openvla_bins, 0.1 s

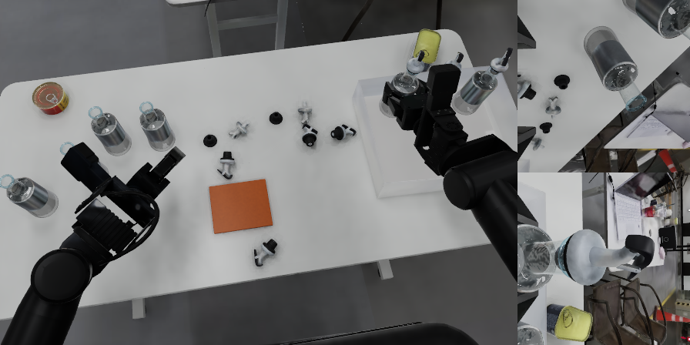R 317 -189 903, -12 -67 73, 99 -12 5, 58. L -179 -17 811, 27 -47 84, 64 -57 -52, 74. Camera 879, 0 -37 -93

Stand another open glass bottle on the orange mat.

128 130 134 129 128 128 42 123 126 131 138 111 143 181
